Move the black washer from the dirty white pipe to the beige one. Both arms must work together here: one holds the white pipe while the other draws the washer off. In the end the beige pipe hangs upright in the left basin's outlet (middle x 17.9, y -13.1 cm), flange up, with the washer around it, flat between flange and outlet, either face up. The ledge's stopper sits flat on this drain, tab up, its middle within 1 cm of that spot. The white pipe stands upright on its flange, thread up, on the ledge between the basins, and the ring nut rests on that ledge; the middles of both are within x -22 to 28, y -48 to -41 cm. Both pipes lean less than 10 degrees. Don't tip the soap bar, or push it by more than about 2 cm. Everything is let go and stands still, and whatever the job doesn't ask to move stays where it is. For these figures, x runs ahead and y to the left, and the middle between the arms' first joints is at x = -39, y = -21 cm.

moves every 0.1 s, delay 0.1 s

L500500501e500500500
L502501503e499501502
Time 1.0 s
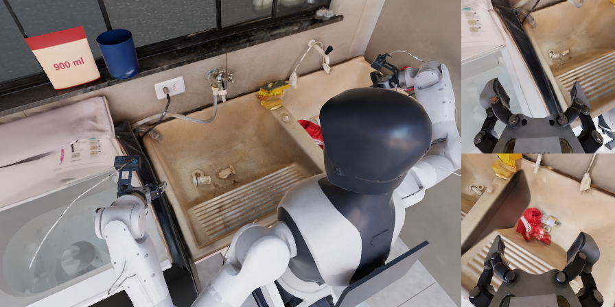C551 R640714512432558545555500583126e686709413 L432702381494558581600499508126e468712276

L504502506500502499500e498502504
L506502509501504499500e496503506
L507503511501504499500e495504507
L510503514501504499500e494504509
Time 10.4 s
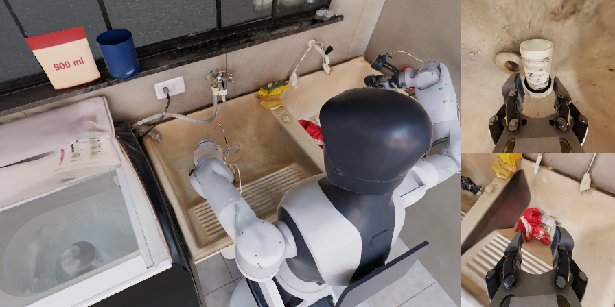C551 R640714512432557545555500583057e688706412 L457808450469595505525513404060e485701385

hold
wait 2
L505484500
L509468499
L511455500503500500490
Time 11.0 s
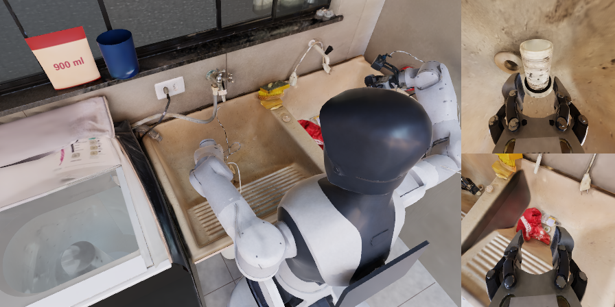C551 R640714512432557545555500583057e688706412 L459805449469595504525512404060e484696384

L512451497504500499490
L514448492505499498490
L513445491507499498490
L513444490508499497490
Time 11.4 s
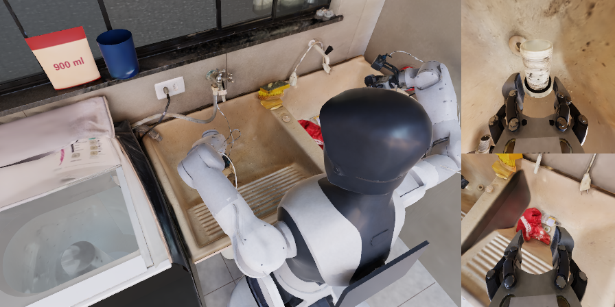C551 R640714512432557545555500583057e688706412 L464786447470595510526518405060e477677379

L514443490508499497490
L514443491508499498490
L515444492508498498490
L516444493508498498490
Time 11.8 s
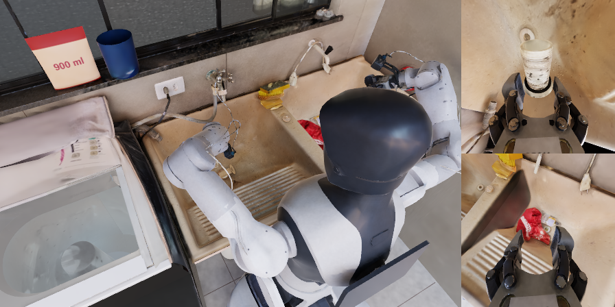C551 R640714512432557545555500583057e688706412 L469764442473594519530527408060e472659368

L516443495507499498490
L517443498507499498490
L518443499508499498490
L519443499508500498490
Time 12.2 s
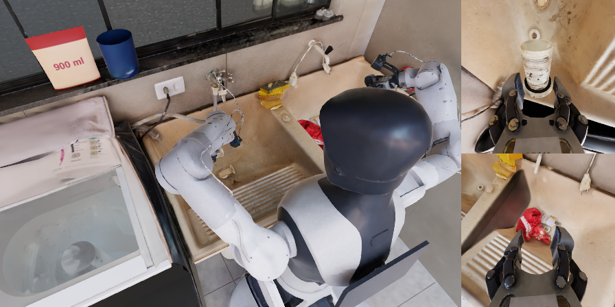C551 R640714512432557545555500583057e688706412 L475742439475593527533534412060e472646356

L518443500507499499490
L518443500507499499490e511478476
L518443500508499499490
L510464500505500499490
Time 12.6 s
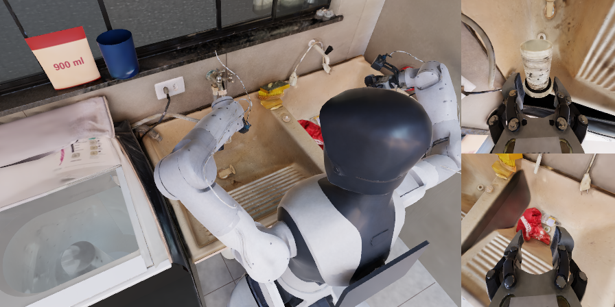C551 R640714512432557545555500583057e688706412 L483720438477591535536541416060e475638346

L504487501
hold
hold
hold
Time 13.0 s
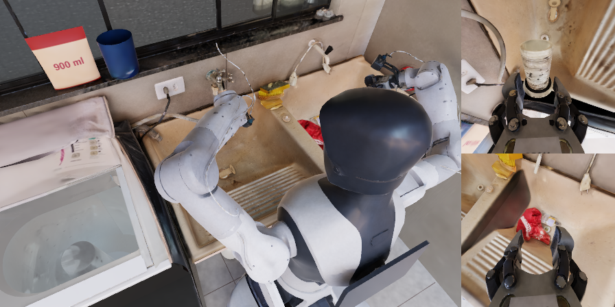C551 R640714512432557545555500583057e688706412 L485714438477590537536543418060e476635343

R499500500e501496500
R494500500499499502500e500497500
R488502499499498504500e499501501
R482502499500497506500e499505501
R474503497499496508500e498508502
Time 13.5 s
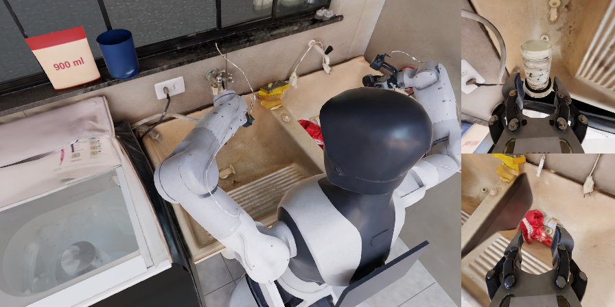C551 R637714512429555543553503584057e687706412 L485714438477590537536543418060e476635343

R467503495499495511500e497509503
R461501494499494513500e497510503
R457502492498493513500e495511505
R452499490498492515500e494512506
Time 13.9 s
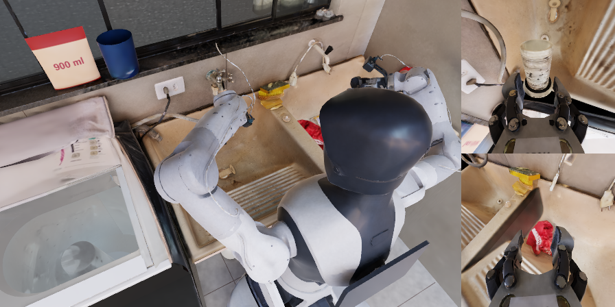C551 R623714510417543537546512588057e686710413 L485714438477590537536543418060e476635343

R447496487497492517500e492513507
R443494484496491518500e491513509
R440490481496490519500e489512511
R439487479495489519500e488511512
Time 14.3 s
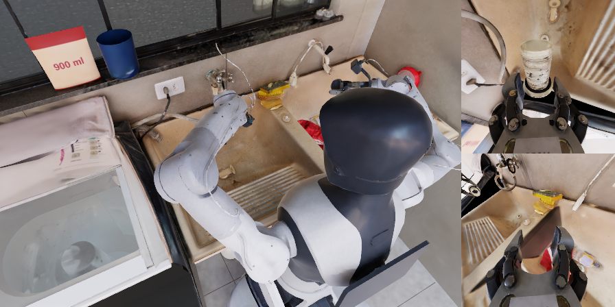C551 R601711505405521525530525592057e683715417 L485714438477590537536543418060e476635343

R438484475494489519500e486510514
R437481472493489519500e485508514
R438479468492488519500e484506516
R440478466491488518500e482504517
